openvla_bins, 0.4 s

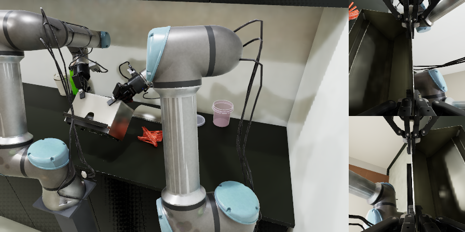R -270 -55 996, -80 59 -8, 24 44 87, 6. L -411 -88 1050, 24 84 -49, -23 -44 -87, 6. Camera 744, -1 -84 -54

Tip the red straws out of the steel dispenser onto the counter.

114 130 135 153 133 118 0 114 130 135 153 134 118 0
